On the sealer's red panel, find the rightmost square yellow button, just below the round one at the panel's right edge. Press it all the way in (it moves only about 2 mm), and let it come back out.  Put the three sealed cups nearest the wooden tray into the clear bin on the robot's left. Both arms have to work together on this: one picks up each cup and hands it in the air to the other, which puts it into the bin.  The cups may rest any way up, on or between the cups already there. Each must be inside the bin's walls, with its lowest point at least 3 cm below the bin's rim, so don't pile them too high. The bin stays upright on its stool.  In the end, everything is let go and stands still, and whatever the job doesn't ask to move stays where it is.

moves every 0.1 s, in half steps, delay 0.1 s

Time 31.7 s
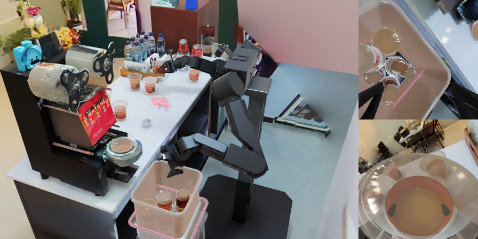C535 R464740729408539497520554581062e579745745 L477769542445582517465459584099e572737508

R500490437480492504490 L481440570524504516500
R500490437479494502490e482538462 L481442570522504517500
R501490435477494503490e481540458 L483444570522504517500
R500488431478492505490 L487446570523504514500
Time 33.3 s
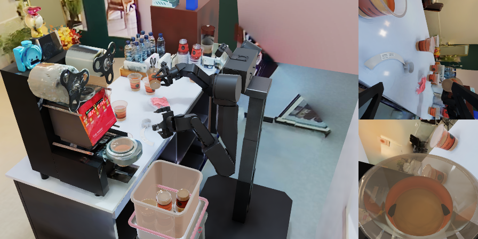C535 R459732681411522461506592538062e561766714 L467740594431537563484408537099e549770543

R503490443477494503490 L501458566523502514500e488534593
R503490438477494503490 L500462565524500512500
R501492439477494501490 L499460561523500514500
R501492439477492501490 L498462559522500512500
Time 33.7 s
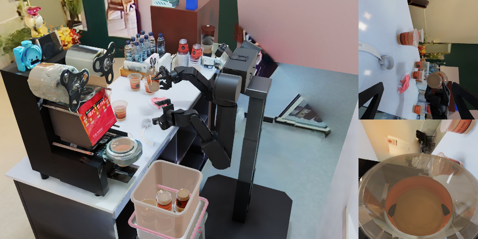C535 R458730670412515455504597524062e559769703 L466735609431521569491403521099e547777561

R501494439477494501490 L497470562525500509500
R501500444478494500490 L492472559522500511500
R502502441478494500490 L491486558519500503500
R501506465488498498490 L491492532509498501500
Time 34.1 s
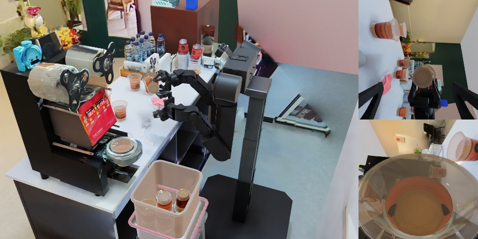C535 R458726659414505450500599510062e557772692 L466729623431504572498400505099e549779577

R504510468490496496490e506504493 L489494526505498502500
R503508471492498497490e505502502 L486494525e487500499
R506510467497496497490 L488498533503498501500e484500498
R504512483 L494496517
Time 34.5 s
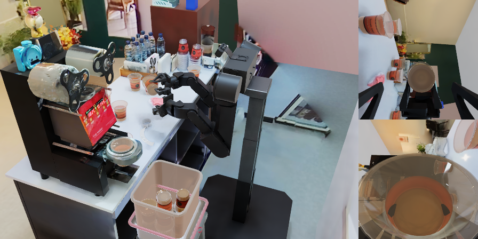C535 R458726652414502448500600503062e556772688 L465727631430500572499400499099e549779583

R504508483497498499490 L490502508
R504508479e506500509 L490498508
R505508476496498500490e505500513 L489498511e478500483
R506512483 L490498506e478498479
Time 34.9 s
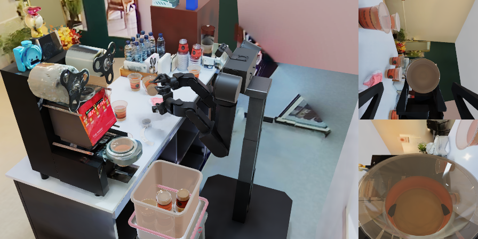C535 R458725649415500448500600500062e556772688 L464727635431499572499400498099e547779583

R504516494 L494500507
R503514497500500496490 L490500496
R505512491 L488500496
R506510489e506498519 L488502496e478498477
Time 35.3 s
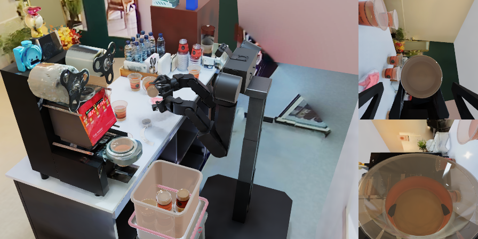C535 R458726647415500447500600500062e556772689 L464727639432499573499400498099e545779583

R506510489e506498526 L488502496e478498472
R507512495 L493500492
R500506506 L491500484
R500504506 L492500486
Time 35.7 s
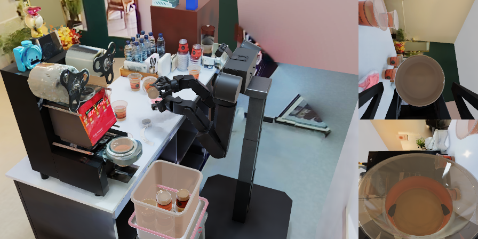C535 R459727645415501447502600499062e556772691 L463727640431499573499400498099e544779581

R500504504 L492500486
R502504504 L492500486
R502504504 L495498487
R502502504 L497498493
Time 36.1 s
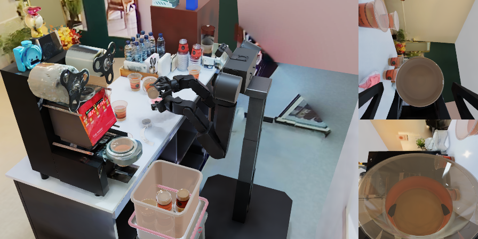C535 R459727645415501447502600500062e556772691 L463727640431500572500400499099e543779580

L498496494
L498496496
L500498496
hold
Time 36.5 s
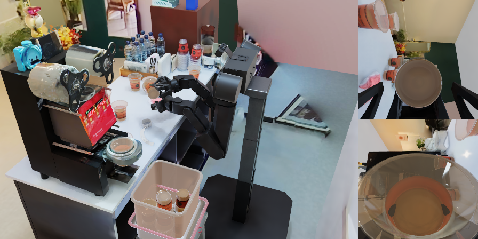C535 R459727645415501447502600500062e556772691 L462727639431500572500400500099e542779580

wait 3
L495500504
L490498508
L487498510
L485500511
L486504512e477496490
L486504512e475496486
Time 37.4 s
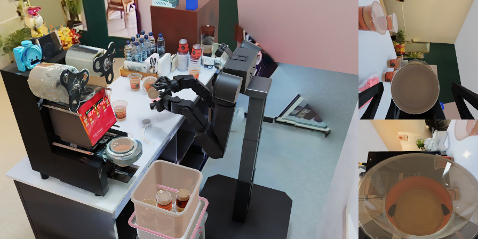C535 R459727645415501447502600500062e556772691 L461726640430499571501400499099e540779580

L487504512
L493504509499502498460
L497504510499502498460
L499504509499502498460
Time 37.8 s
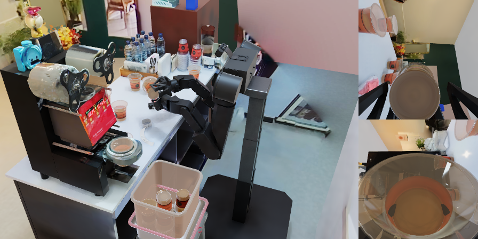C535 R459727645415501447502600500062e556772691 L459726640430499571500400499075e538778579

L499502509500502500460
L499500507500502500460
L499500509500502500460
L499500507500500500460
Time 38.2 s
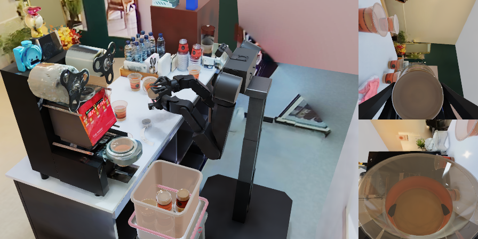C535 R459727646415501447501600500062e556772691 L459727640430500571500400500062e538778579

L500500506
L502500504
hold
hold
